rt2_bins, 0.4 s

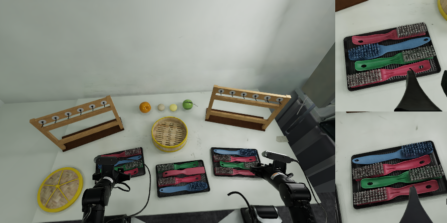R 168 -328 202, 64 -12 -76, -26 -96 -7, 35. L 193 296 201, 65 0 -76, -6 -100 -5, 34. Camera -71 74 926, 62 -2 -79, -6 -100 -2

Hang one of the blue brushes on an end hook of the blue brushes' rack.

0 128 127 130 132 143 125 167 132 131 141 134 143 122 168
